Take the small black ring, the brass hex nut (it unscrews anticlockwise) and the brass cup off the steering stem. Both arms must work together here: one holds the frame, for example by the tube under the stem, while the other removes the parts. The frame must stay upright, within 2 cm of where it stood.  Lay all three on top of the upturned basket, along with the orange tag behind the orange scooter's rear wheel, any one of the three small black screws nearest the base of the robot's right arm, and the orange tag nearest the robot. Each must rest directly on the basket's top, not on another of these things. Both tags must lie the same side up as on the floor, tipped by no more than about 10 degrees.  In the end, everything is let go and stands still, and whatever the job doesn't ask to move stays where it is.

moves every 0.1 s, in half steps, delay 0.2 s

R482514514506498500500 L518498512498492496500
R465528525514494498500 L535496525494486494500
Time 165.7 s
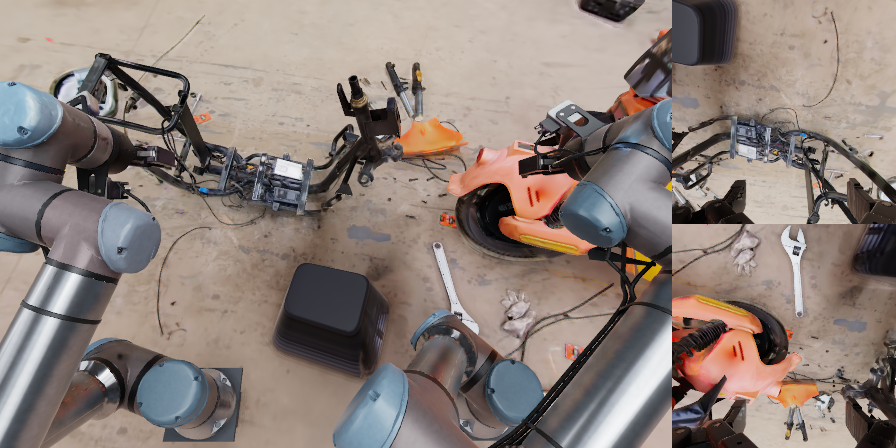C559 R603643369504587549400504499087 L407644373500587550400499500087

R429556548528490499500 L571490548488472486500
R401578566540484497500 L599484568484460482500
R374598579550480497500 L626478587481448476500
R356612589556478497500 L644474599477442471500
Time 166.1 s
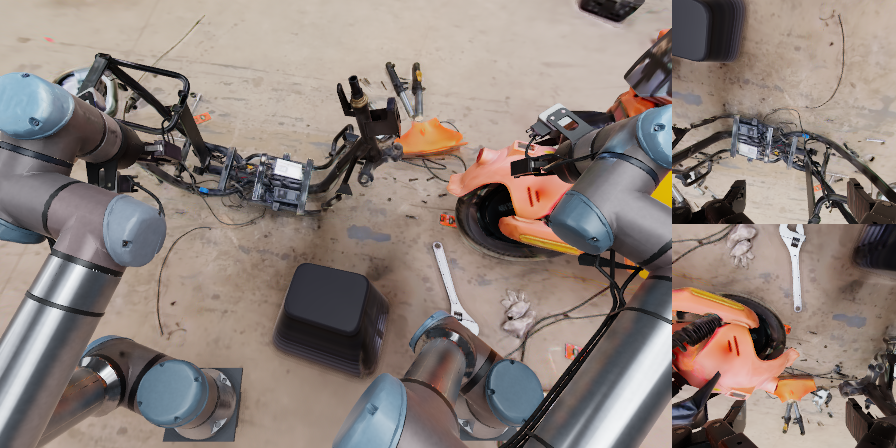C559 R598647373503583556400505497087 L412643376499588547400503493087

R344620593560476497500 L656472605477438469500
R338622594562476497500 L664470610475436469500
R336624596564474497500 L668472612475436469500
R338620594562476497500 L670474612475434469500
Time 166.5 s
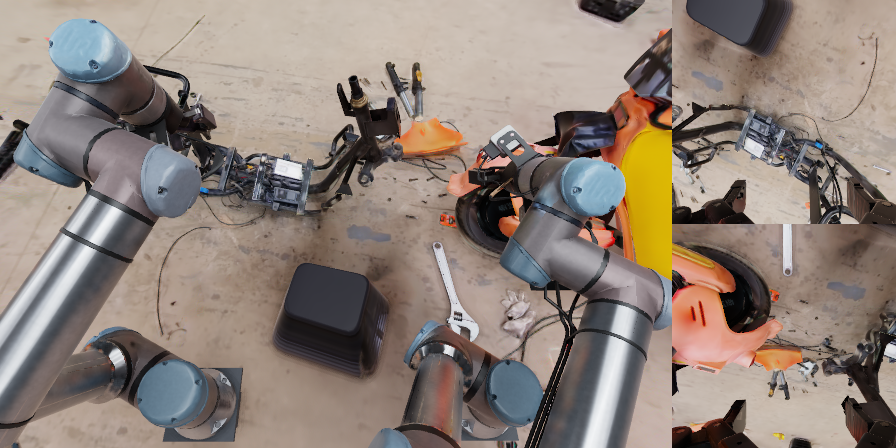C559 R581661384498568574401509490087 L430640388500592538406513468087

R368596573550480497500 L630480585480450478500
R366596577552480497500 L630482587481450476500
R393576558542484499500 L593488560486464484500
R384582567546482499500 L604488570484460480500
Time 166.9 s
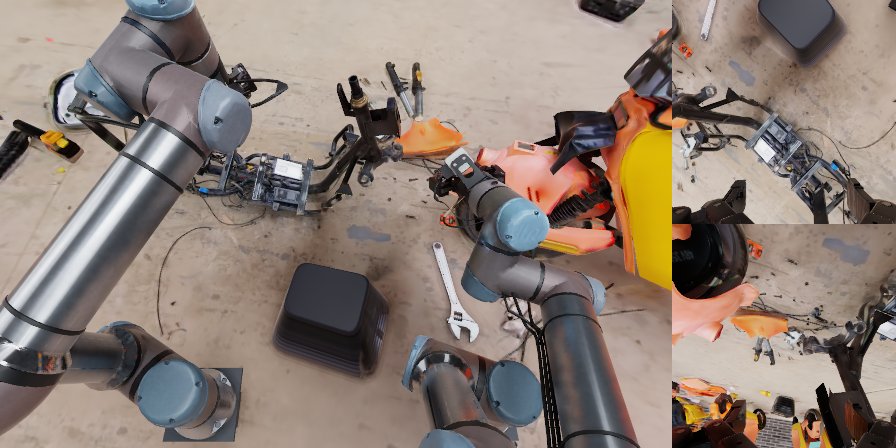C559 R566673395492550586402513484087 L448637400502596529419519445087

R376586583552480497500 L618488579480454478500
R364594599558476497500 L638486593479446474500
R359596615562476497500 L654488601475440471500
R357596629566474497500 L662492608475436469500
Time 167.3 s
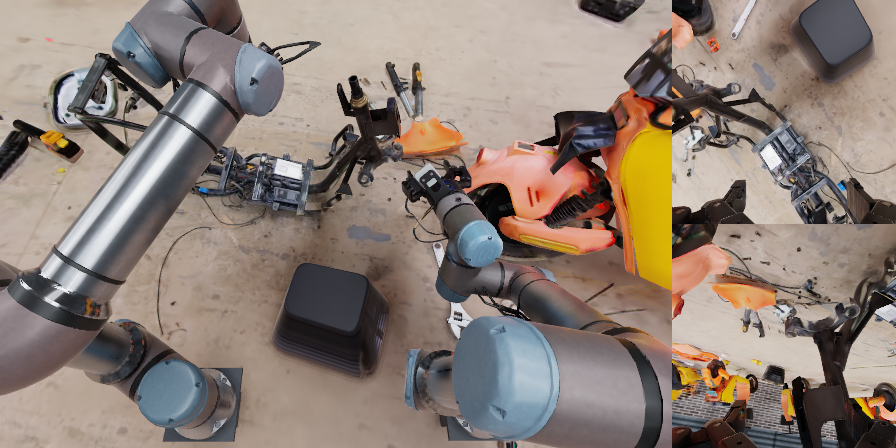C559 R553682405486533593404518479087 L461635409506597523432521430087

R369586629560476497500 L666498610473434467500
R385574624552480497500 L668502610473432467500
R416554604536486499500 L664510606473432467500
R438536589524490499500 L660516604475434467500
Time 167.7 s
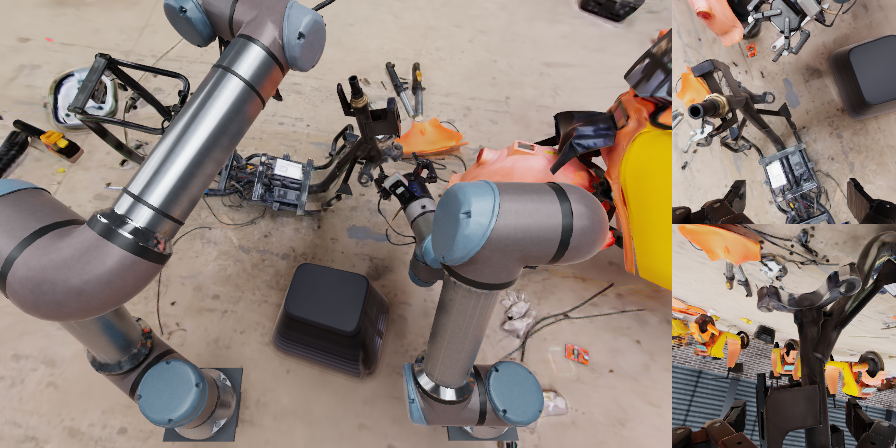C559 R537692421477509597406525475087 L480634422514598516456520412087

R461522561514494498500 L646526593477442471500
R477512538508498500500 L632532583481452476500
R488506520 L607534566486466484500
R494504510 L585534552490476488500
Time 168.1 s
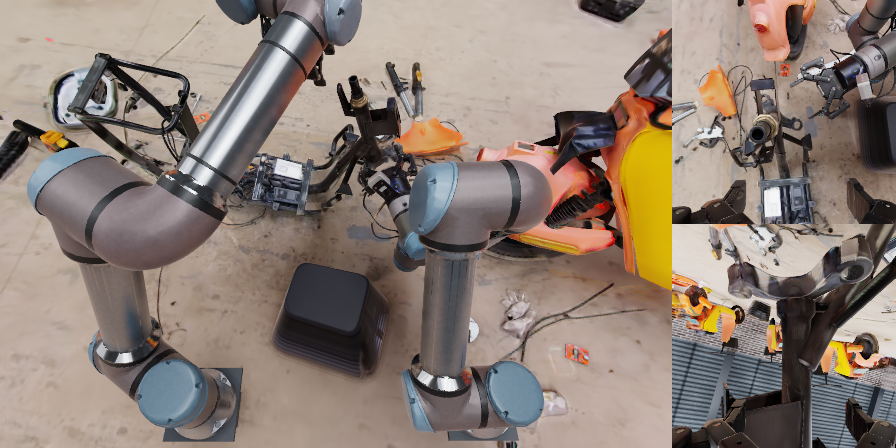C559 R530696430473500596408528474087 L499636434523597510483515403087

R498502504 L555526535494486494500
L536518521496492496500
L520510512
L510506506
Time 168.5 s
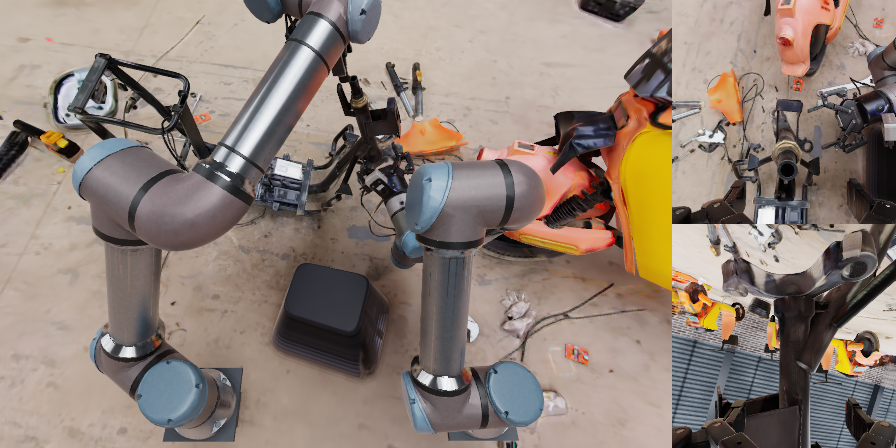C559 R529696432473499596407528474087 L508640440526596509493511401087

L506502502
hold
hold
hold
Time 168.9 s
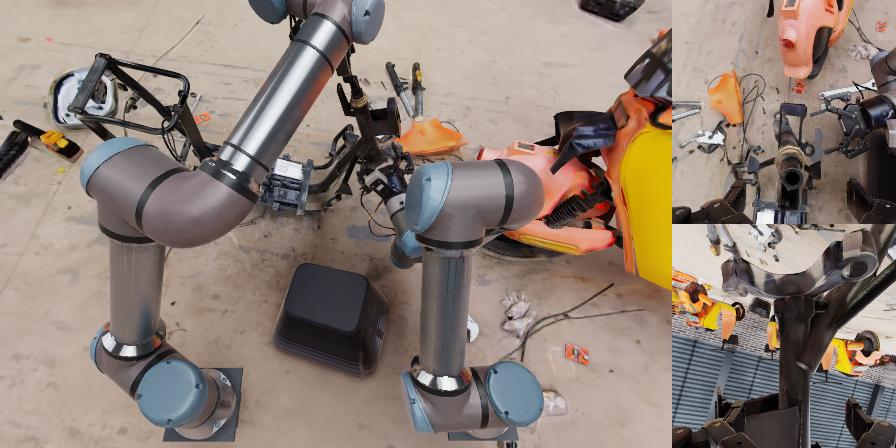C559 R529696432473498596407528475087 L509640441527596509494511401087

hold
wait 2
R492500516500504500500 L504520504500500500462
R483500532502510500500 L508540506500500500462
R475500551504518500476 L514562508500500500462
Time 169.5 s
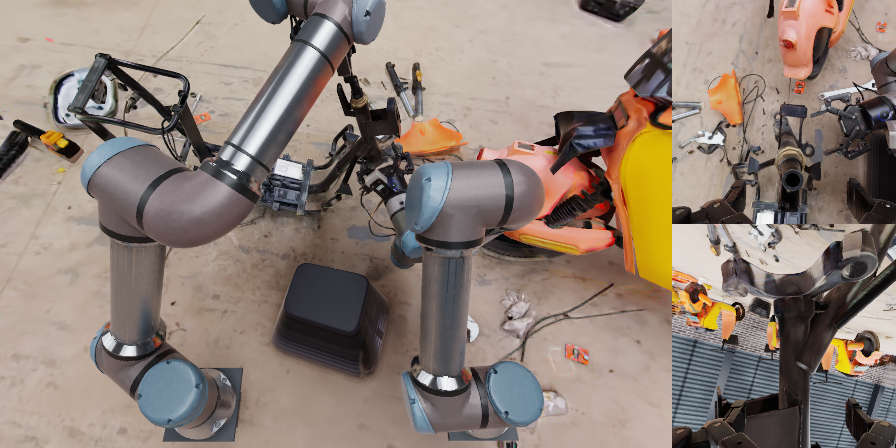C559 R529696432473499596407528475087 L510641441527596509494511401087

R473502565506522502476 L518574510
R474500573508526502476 L520580508502498500475
R476500577508526502490 L520584508502498500489
R483500568506524502484 L518574506
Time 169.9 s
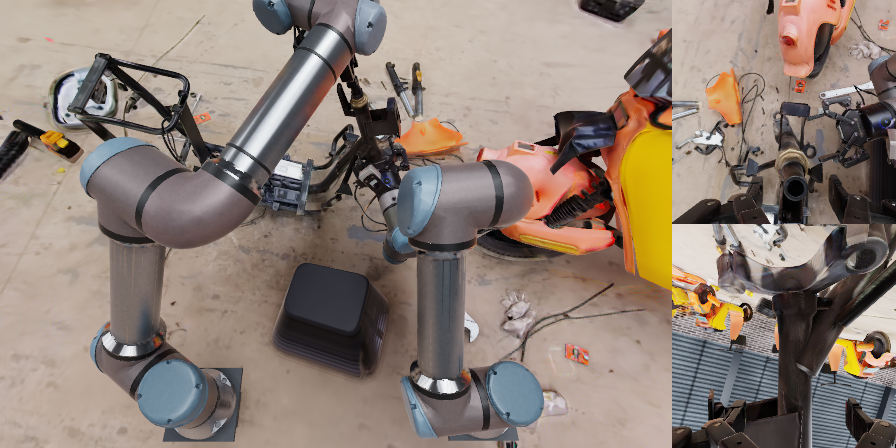C559 R526696438480497598406528482079 L512648442527596508494510401049

R487500558506520502500 L514562506
R491500540504514502500 L510542504
R495500526502508500500 L506524502
R498500514502506500460 L502512500
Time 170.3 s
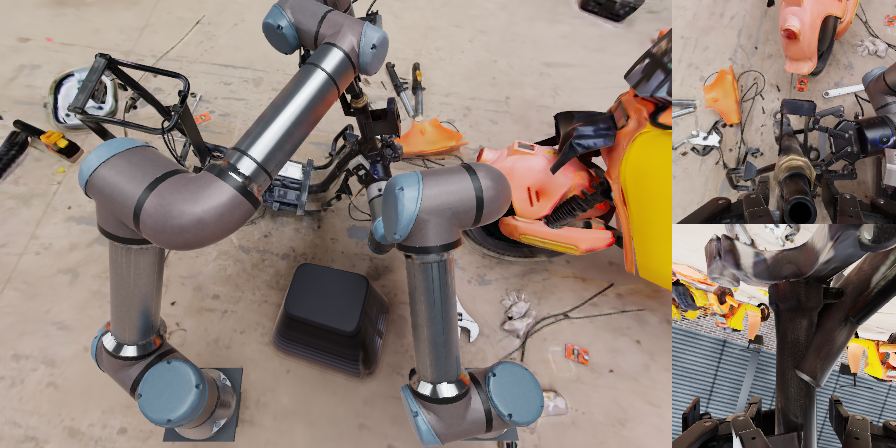C559 R524696446490494599404527492063 L514657443527596509495511401049

R498502508500502500460 L500504500
R498502504500502500460 L498500500500500502460
L498498500500500500460
R498502502500500500460 L498496500500500500460
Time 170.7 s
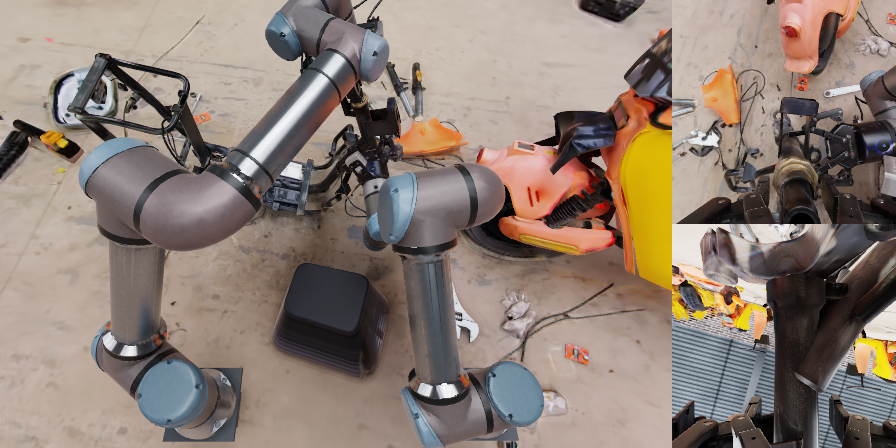C559 R524696447492493599404527494055 L514659443527596509495511401049

R498502500500500500460
R498500500500500500460 L496484500500500500463
R498502500500500500460 L492472500500500500470
L488456498500500500470
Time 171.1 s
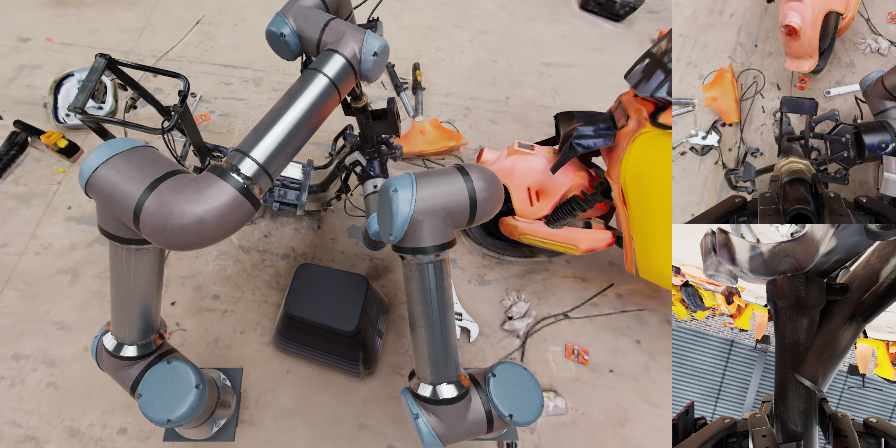C559 R524696448492493599404527495042 L514659443526596509495511401030

L486444496500500500470
L484436496
L482432494
L482432494
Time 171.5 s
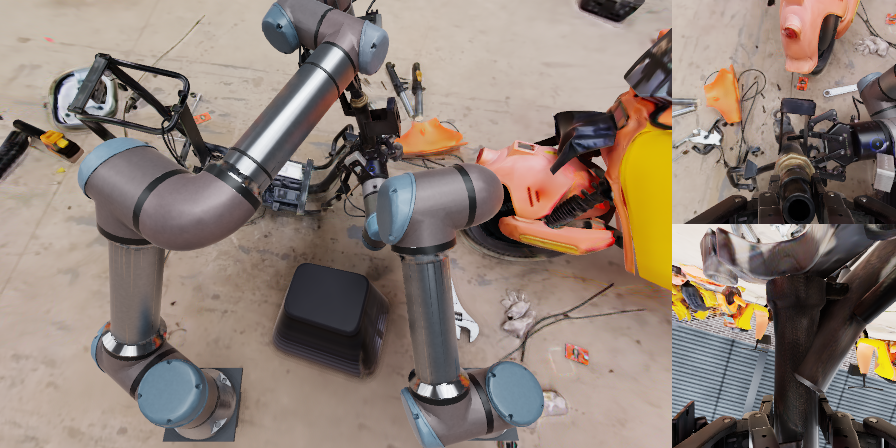C559 R524696448493493599404527495042 L513653443526596510495511401030

L482434494
L488450496
L490470498
L494486500
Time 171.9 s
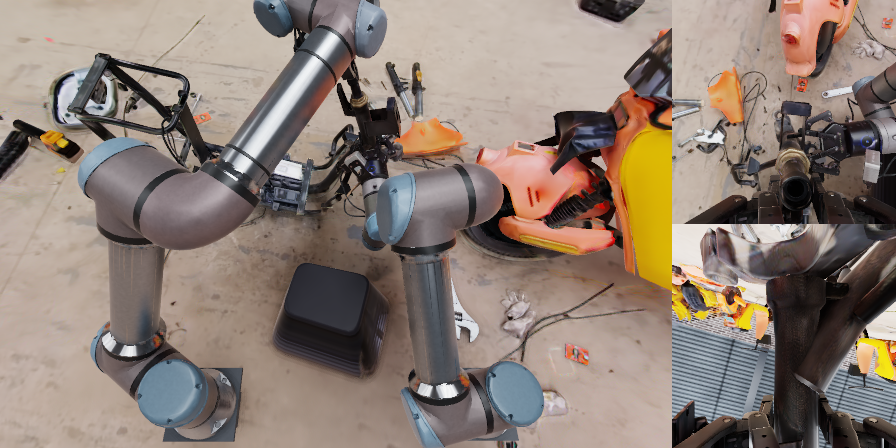C559 R524696448493493599404527495042 L510644442527596510495511401030

L498496502
hold
hold
L500504502
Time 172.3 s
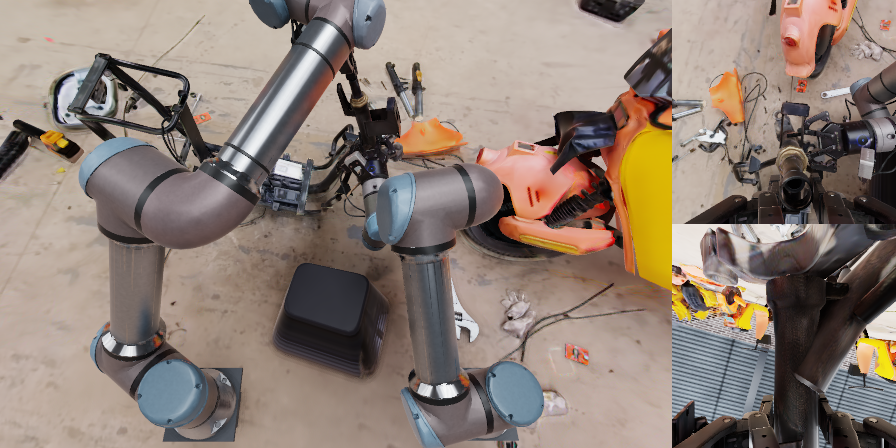C559 R524696448493493599404527495042 L510642441526596510495511401030

hold
hold
hold
hold
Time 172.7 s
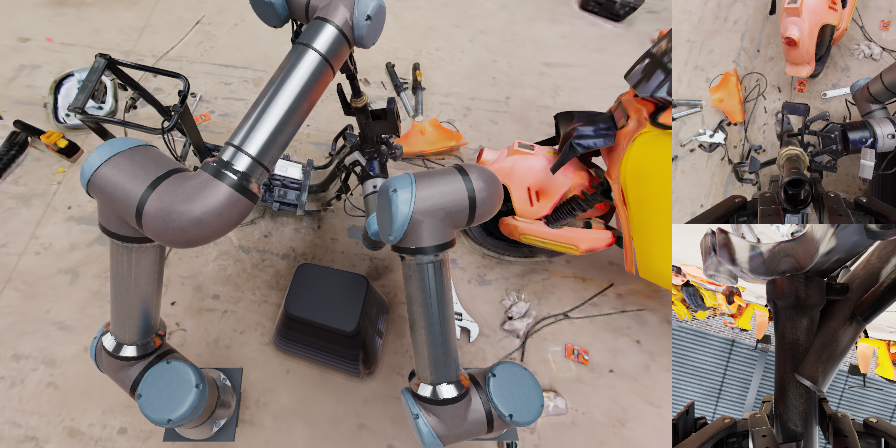C559 R524696448493493599404527495042 L510643442526596509495511401030

hold
L494492478
L489486454
L478484415498500502490
L471486383498500504490
L465514353498500508490
L462540331498500510490
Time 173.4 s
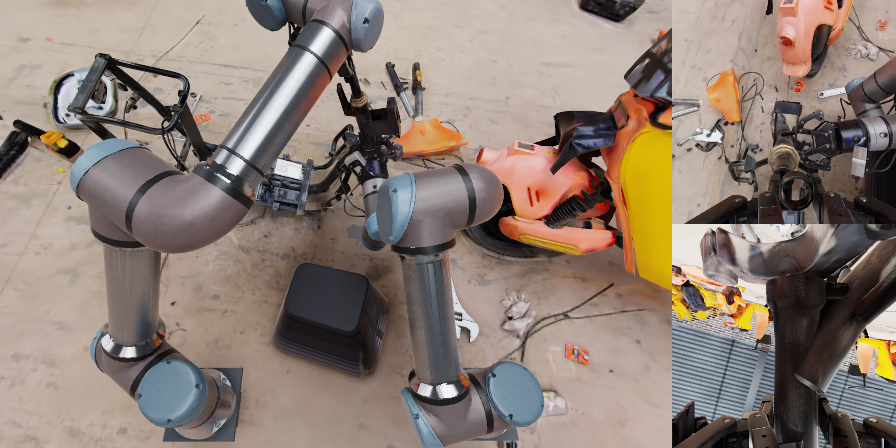C559 R524696448493493599404527495042 L508642435526596509495510401030

L462572321496500514490
L464598315496500514490
L466620317496500516490
L470632319496500516490
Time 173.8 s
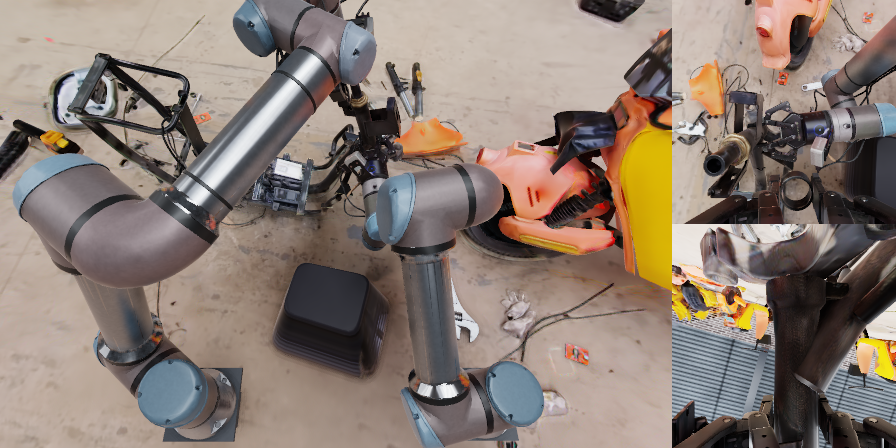C559 R524696448493493599404527495042 L504647416522597507494508401030

L472642323496500516490
L474648327496500516490
L476654331496500514490
L478658335496500514490
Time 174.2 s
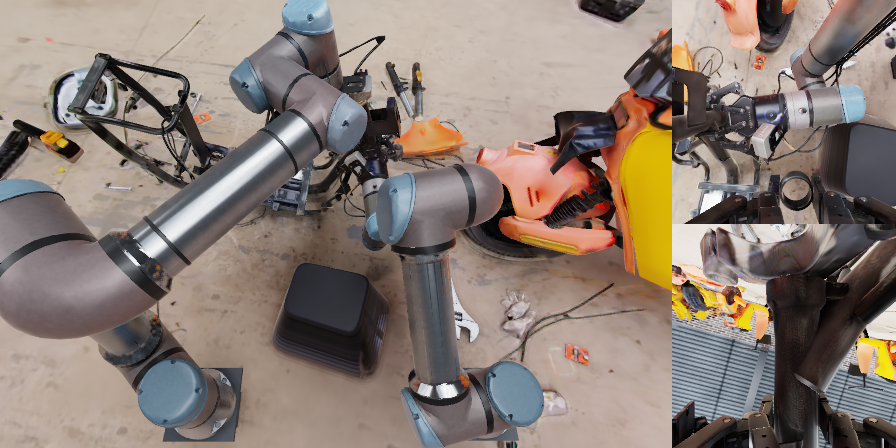C559 R524696448493493599404527495042 L501664394515599505494506400030

L478662339496500514490
L479664342496500512490
L479668348496500512490
L481670350498500512490
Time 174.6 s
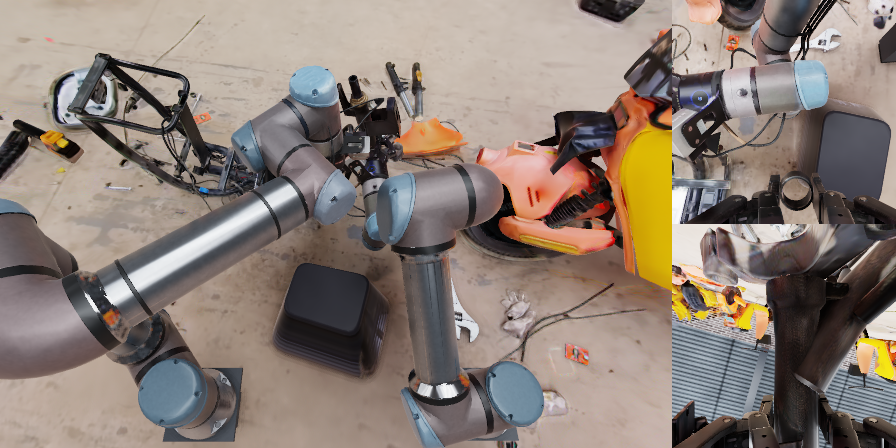C559 R524696448493493599404527495042 L498683374509600503494503400030

L481676356498500512490
L481680362498500510490
L483682372498500510490
L483682382498500508490
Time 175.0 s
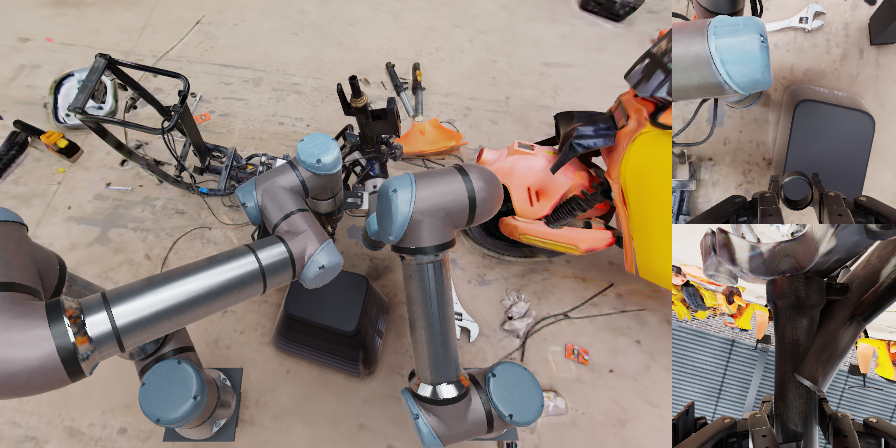C559 R524696448493493599404527495042 L496704356504600501493501400030

L486670406498500506490
L488658424
L491632450
L495610468
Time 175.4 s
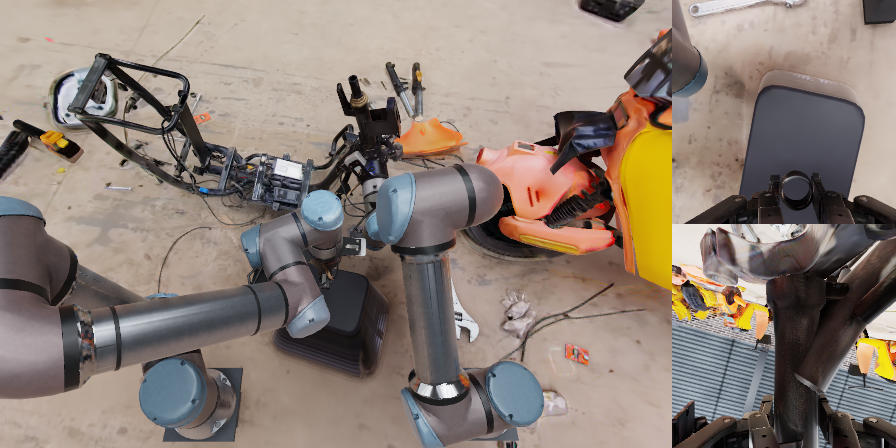C559 R524696448493493599404527495042 L495723344501600500493500400030

L496586482
L498570492
L500546496
L500528498
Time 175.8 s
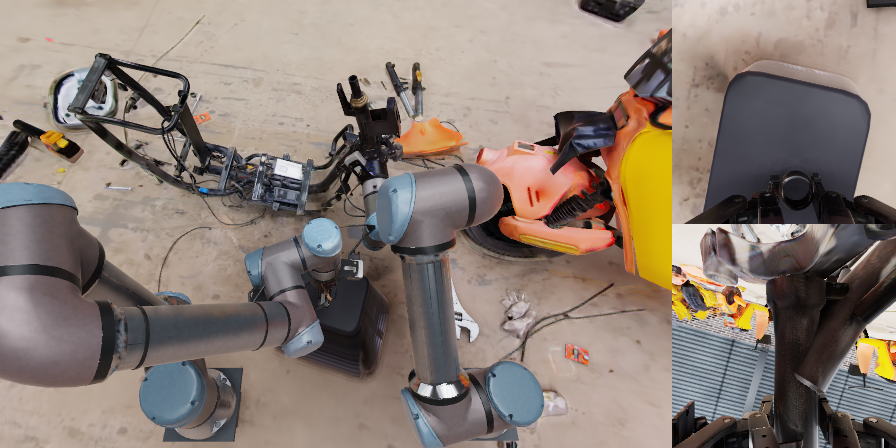C559 R524696448493493599404527495042 L494738339501600500493500400030

L500516498
L500508500
hold
hold
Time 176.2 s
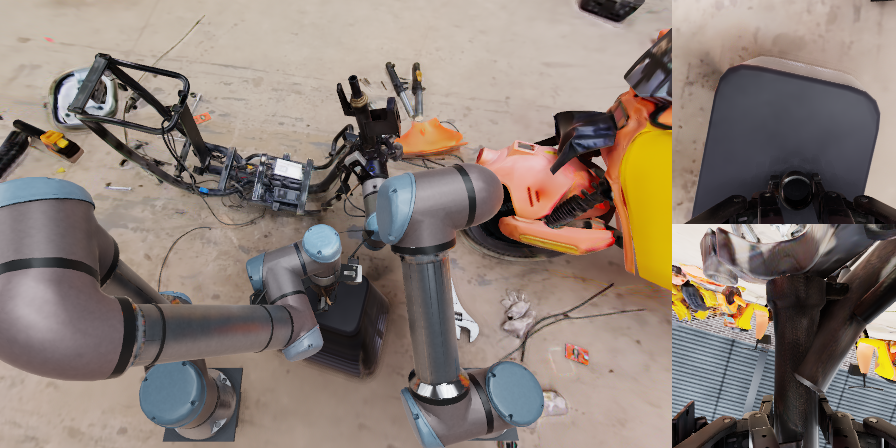C559 R524696448493493599404527495042 L494742339501600500493500400030

hold
hold
hold
L500498500500500502514
L500498500500500502512
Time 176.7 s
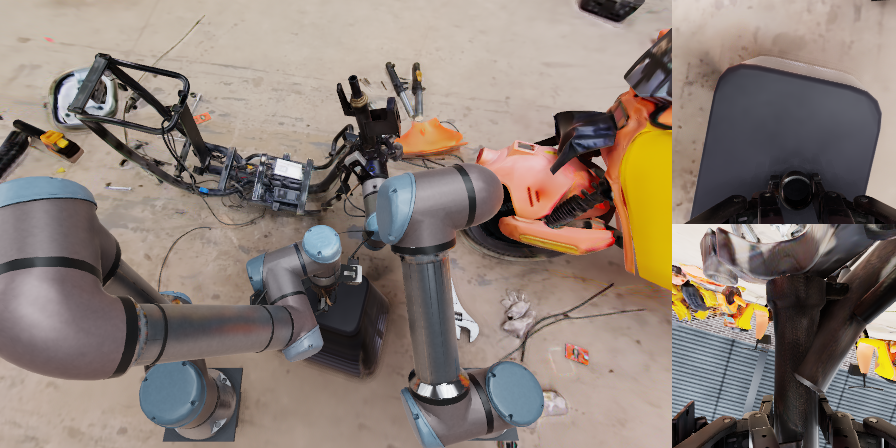C559 R524696448493493599404527495042 L494743339501600500493500400030

L500498500500500502512
L502496500500500500512
L502474500500500500509
L502454500
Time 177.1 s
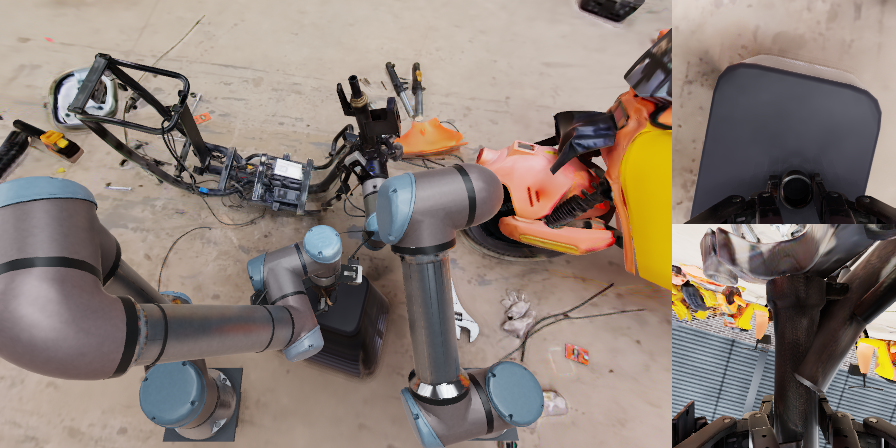C559 R524696448493493599404527495042 L493743339500600500493500400037

L504410516
L503376530502502498500
L503344558502506496500
L502324580504508494500
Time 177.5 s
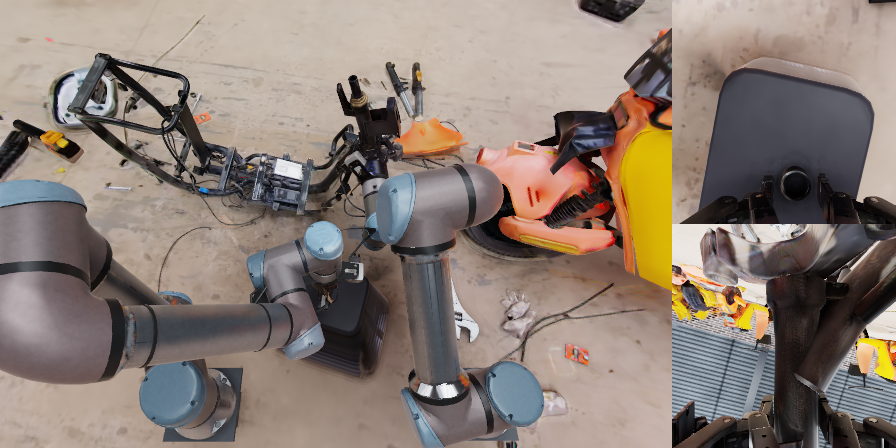C559 R524696448493493599404527495042 L494737339500600500493500400042

L502314602504510492500
L502310614504512492500
L501310626504514492506
L501312630504516490506
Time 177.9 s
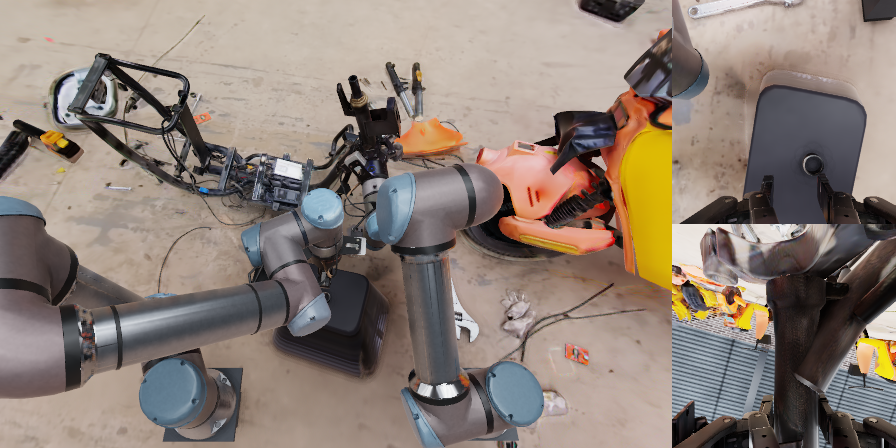C559 R524696448493493599404527495042 L495715350502600501490501401042

L501314634506516490506
L501318638506516490506
L501320640506518490500
L501322644506518490500
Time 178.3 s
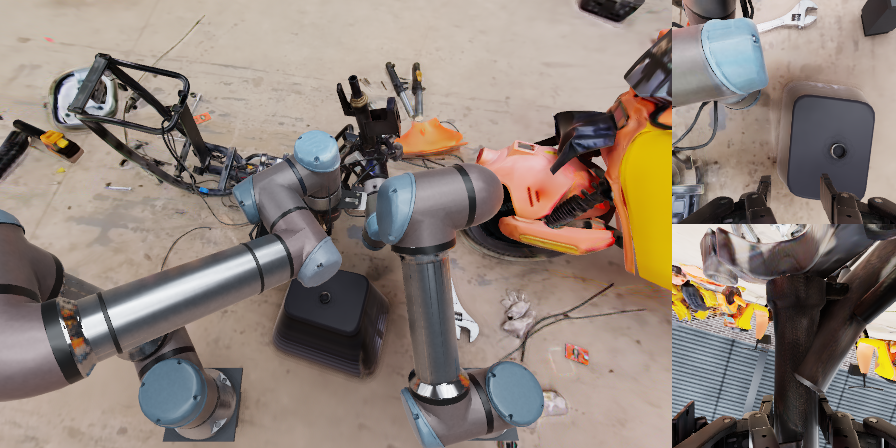C559 R524696448493493599404527495042 L495692366506600503484504401048

L503324646506520490500
L505326650506520488500
L509332654506520488500
L513336658508522488500
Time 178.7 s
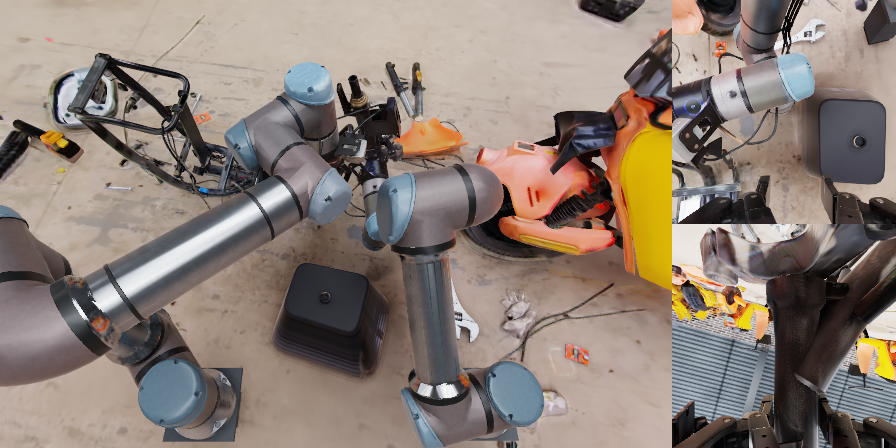C559 R524696448493493599404527495042 L496670383510599505476508403048

L518346666508522486500
L522356673508524486500
L530378679508524486500
L536396685508524486500
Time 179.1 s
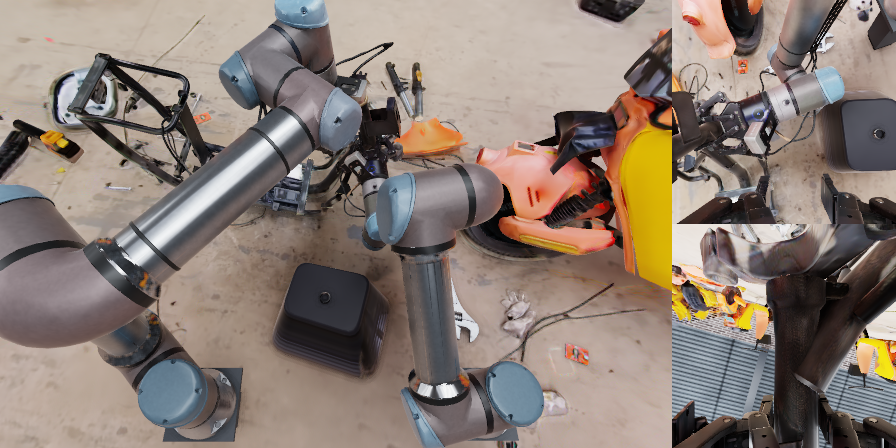C559 R524696448493493599404527495042 L498650402516598507468512406048

L540432677508522488500
L544460669506520488500
L547498649506518490500
L549528631504514492500
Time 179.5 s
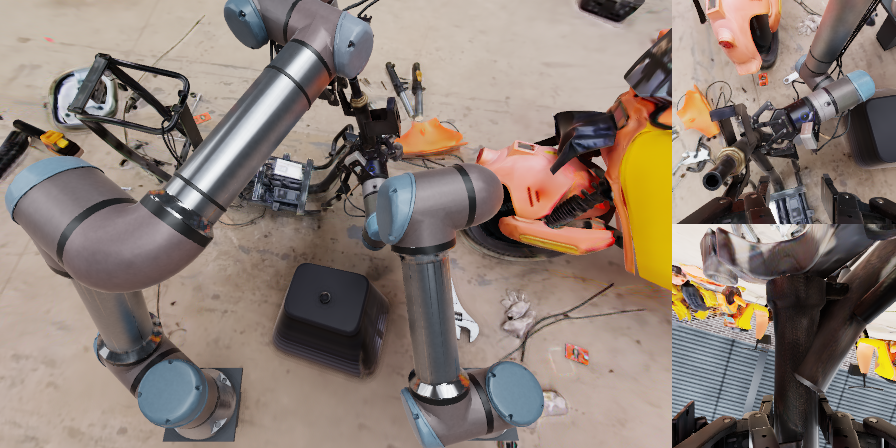C559 R524696448493493599404527495042 L502639421521597508461516410048

L544554601504510494500
L540572575502508496500
L535584551502504496500
L531590533
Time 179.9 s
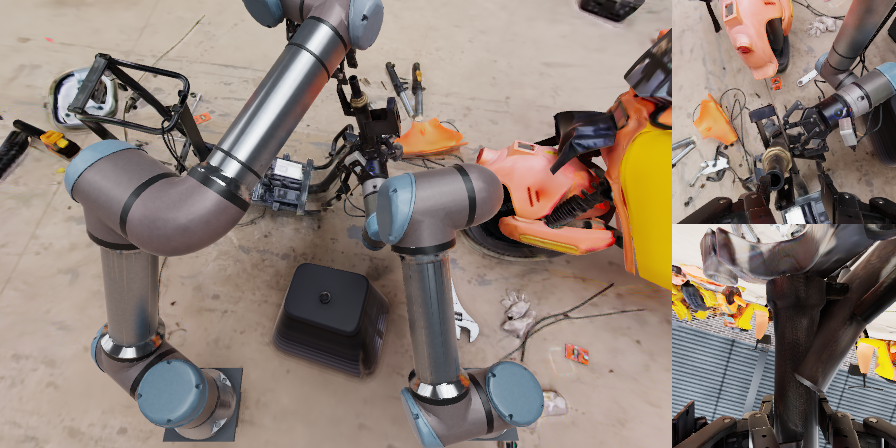C559 R524696448493493599404527495042 L509642438525596509455520413048

L528594523
L526594515
L524582511
L520568506
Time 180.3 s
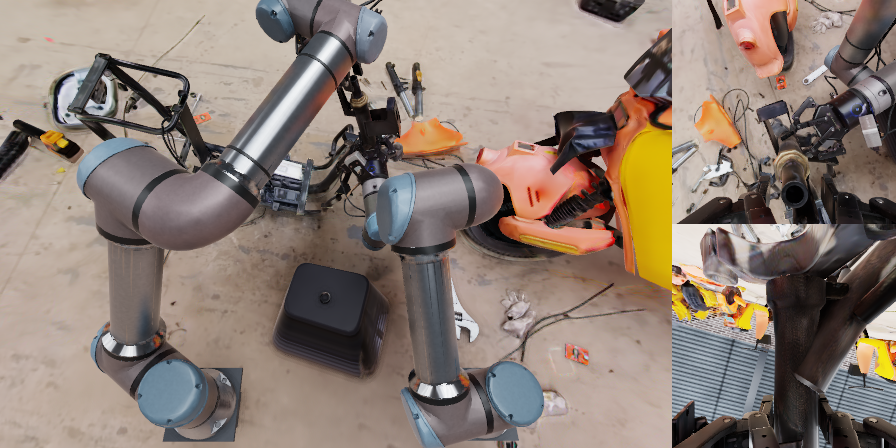C559 R524696448493493599404527495042 L512651442526596509455521413048

L514548504
L508532502
L504520502
L502512502
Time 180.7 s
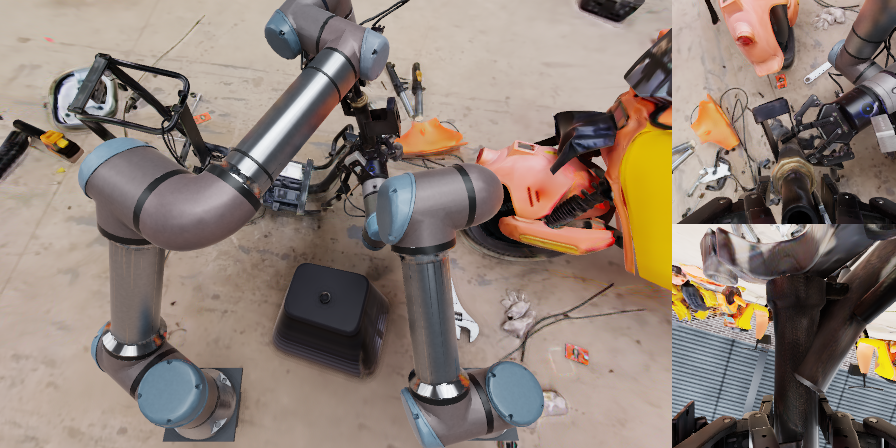C559 R524696448493493599404527495042 L514659443527596509455521413048

L502508502
L502506502
L502504502
hold
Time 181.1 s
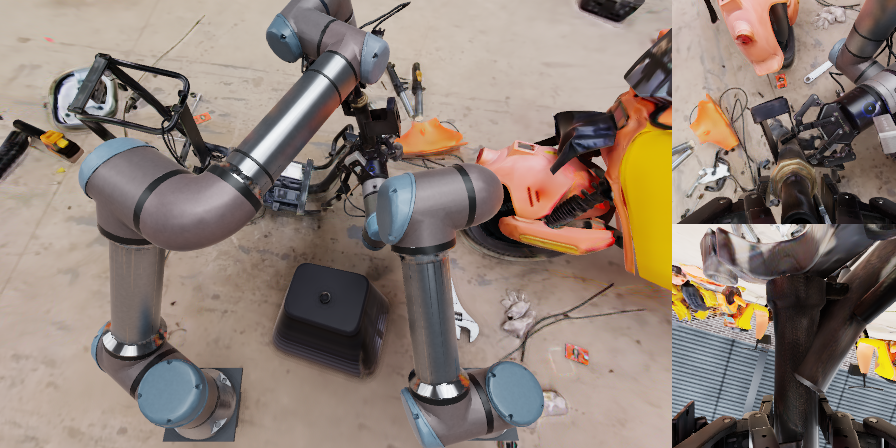C559 R524696448493493599404527495042 L515660443527596509455521413048

hold
hold
hold
hold
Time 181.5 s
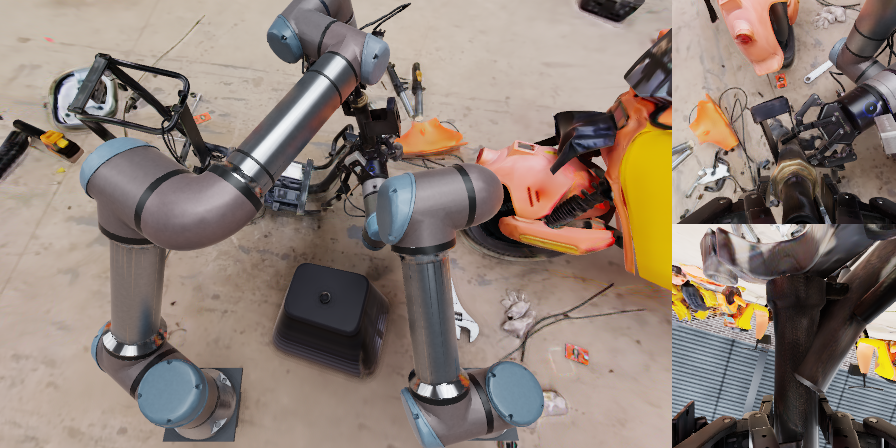C559 R524696448493493599404527495042 L515661443527596509455521413048

hold
L500498498500500500460
L500498498500500500460
L498500498500500500460
hold
L498498498494480498463
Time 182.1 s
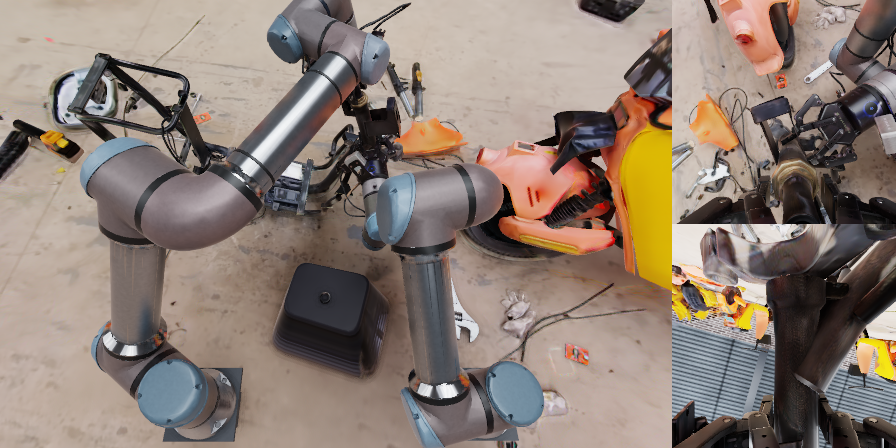C559 R524696448493493599404527495042 L515661443527596509455521413042

L498498498488460496463
L498498498478422494463
L500498500468388489490
L500500500462364487490
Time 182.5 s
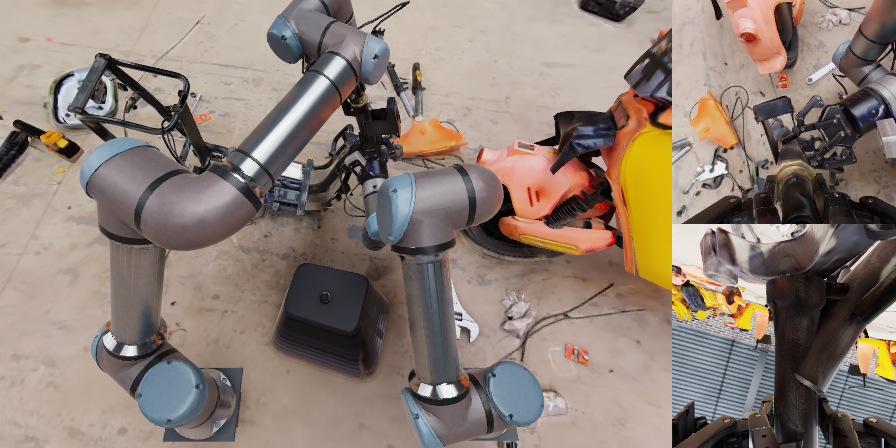C559 R524696448493493599404527495042 L515661443527596509464519409036

L500500500458348485490
L500500500456340485490
L500500498454338485490
L498500498454336485490
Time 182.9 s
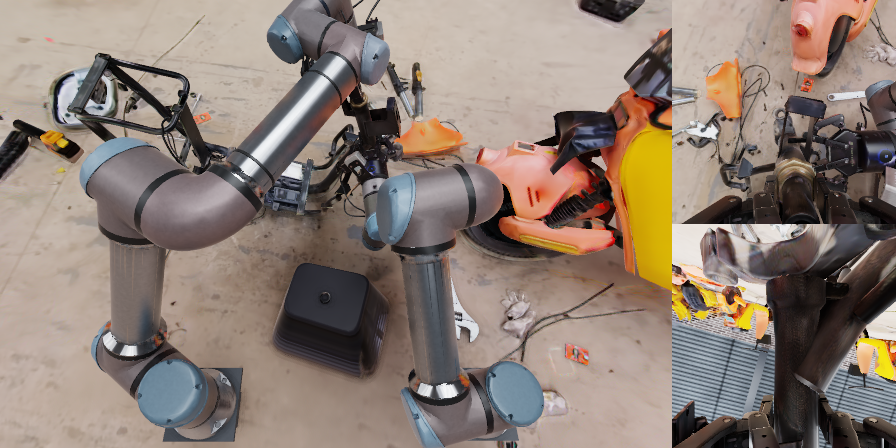C559 R524696448493493599404527495042 L515661443527596509513506401036

L500500498454334485490
L500500498454334485490
L500500498452332485490
L500500498452332483490
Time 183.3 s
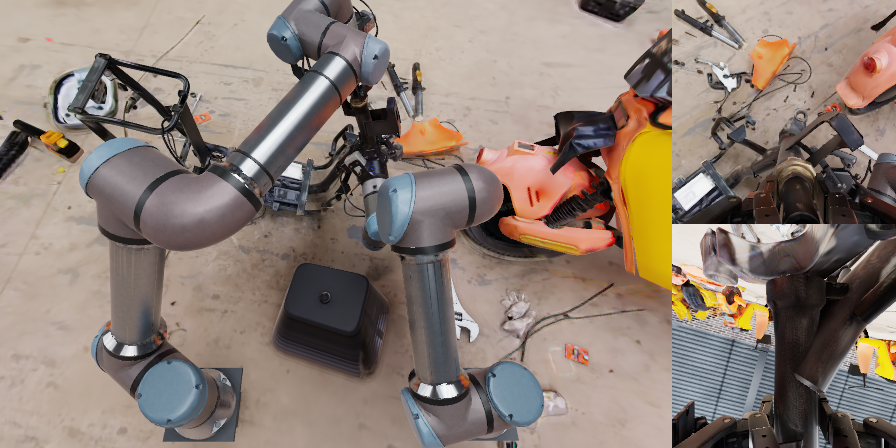C559 R524696448493493599404527495042 L515661443527596509572487432036

L500500498452332483490
L500500498452330483490
L502502498452330483490
L502504498452330483490
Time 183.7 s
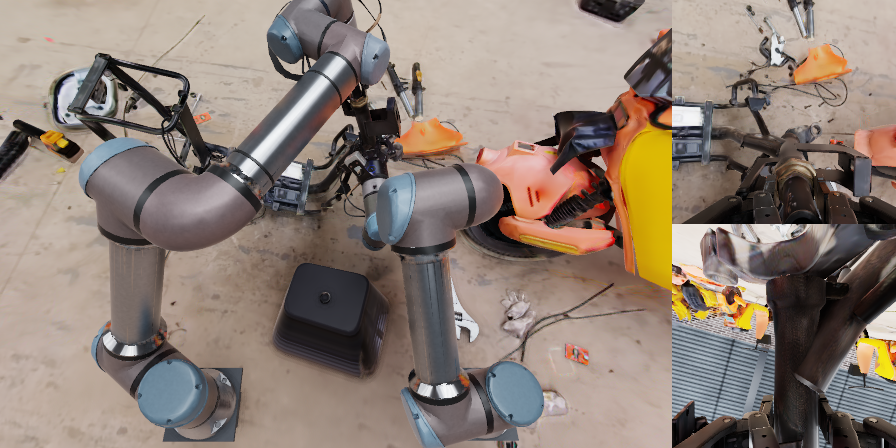C559 R524696448493493599404527495042 L514660443527596509596473505036

L502504498452328483490
L502504498456344485490
L502504498460358487490
L498490498470398491490
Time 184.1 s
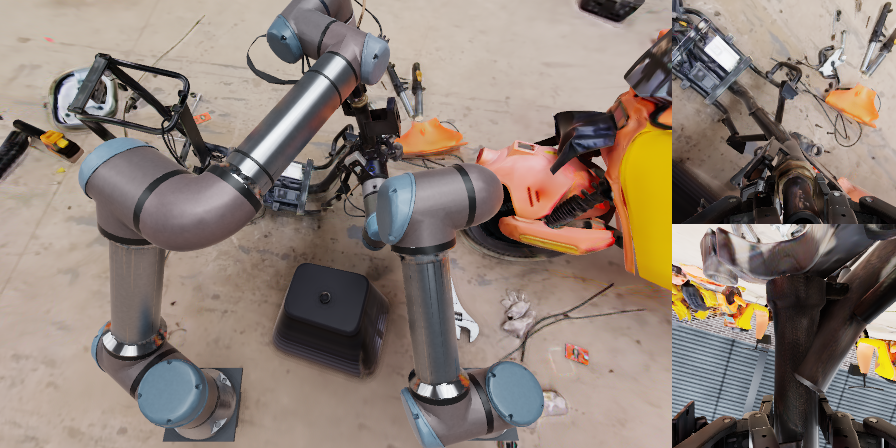C559 R524696448493493599404527495042 L514660443527596510574473562036

L494476498480434494490
L490456496488464496490
L484440496494482498490
L480428496498492498490
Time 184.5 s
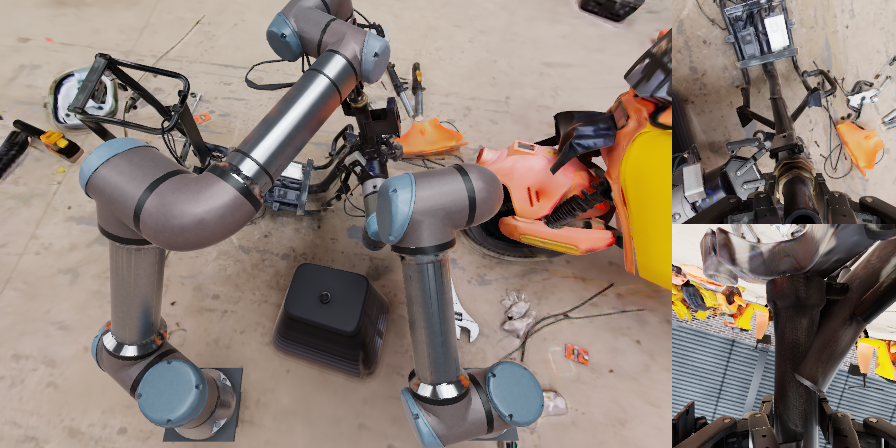C559 R524696448493493599404527495042 L514659443526596509533482593036

L478422494
L478422494
L478422494
L484442496
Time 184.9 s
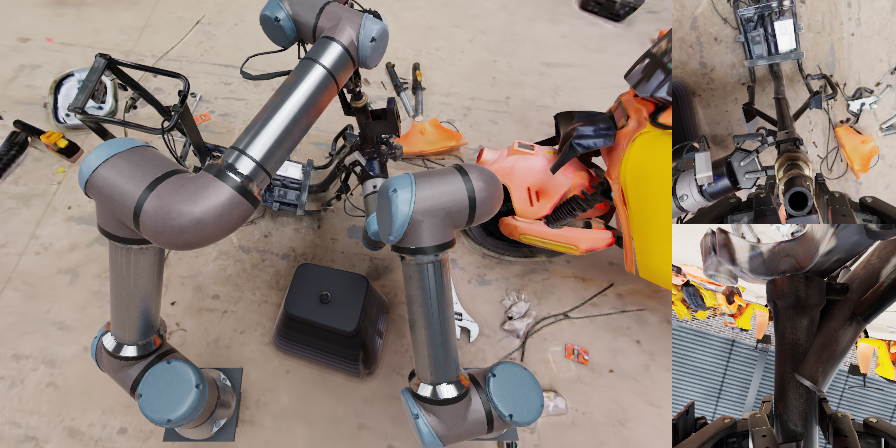C559 R524696448493493599404527495042 L512650442527596509530483594036

L490462498
L494480500
L496492502
hold
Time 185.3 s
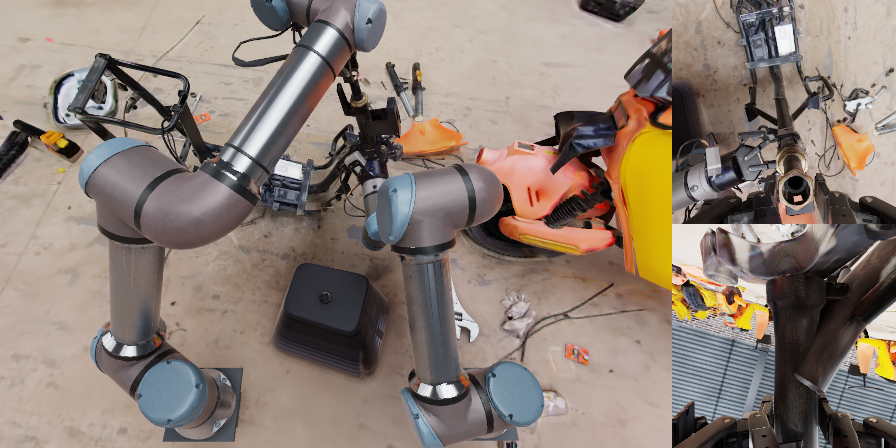C559 R524696448493493599404527495042 L510643441527596509530483594036

hold
L500504502
L502504500
L502504500
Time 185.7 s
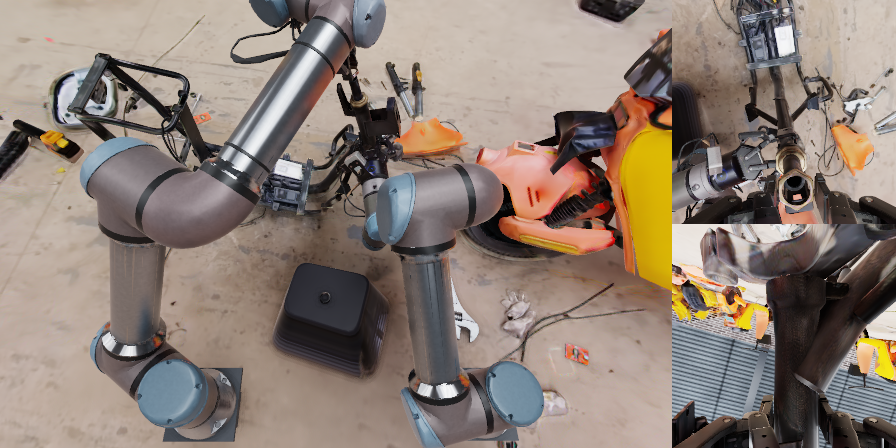C559 R524696448493493599404527495042 L510642442527596509530483594036

hold
hold
hold
hold
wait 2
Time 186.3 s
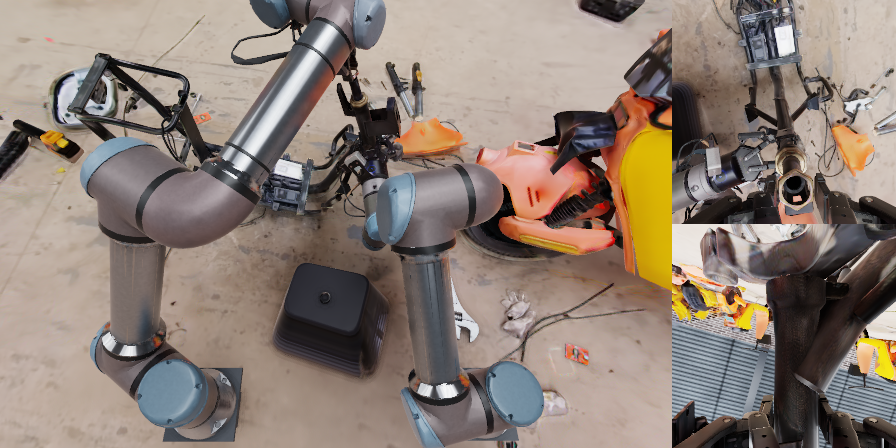C559 R524696448493493599404527495042 L510643442527596509530483594036

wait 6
L494492478
L489484456
L480486414500502502490
L473492381
L463518349500506506490
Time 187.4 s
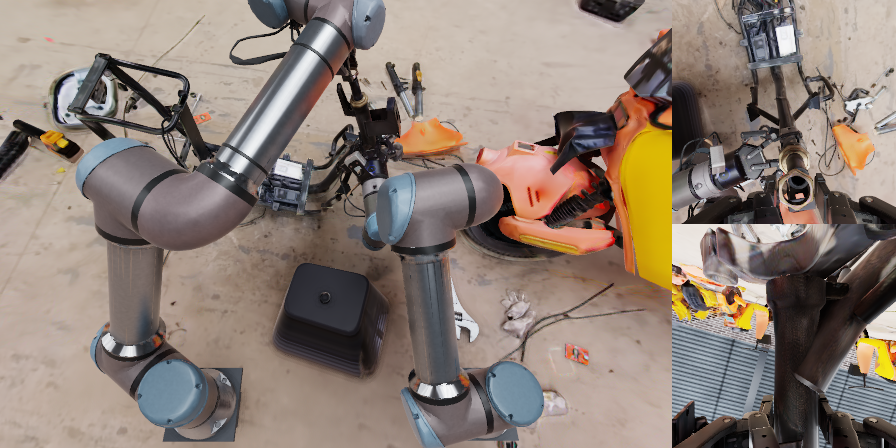C559 R524696448493493599404527495042 L509641438527596509530483594036

L458546329498508506490
L456584321498510510490
L454612317498514510490
L458638319498516512490
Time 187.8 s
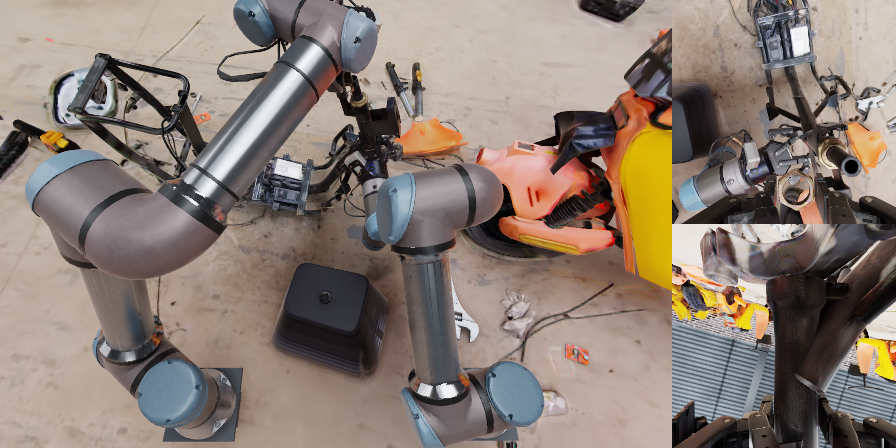C559 R524696448493493599404527495042 L505642423525596509532483593036

L460654323498516512490
L464664325498518514490
L468670327498518514490
L472672329498520516490
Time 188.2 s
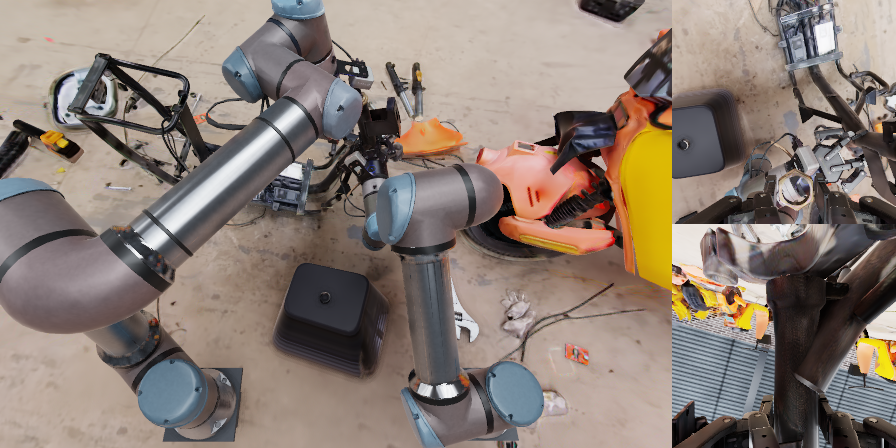C559 R524696448493493599404527495042 L500659398521598506539486591036

L476672329498520516490
L482672328498520516490
L486670326498520516490
L490668326498520516490
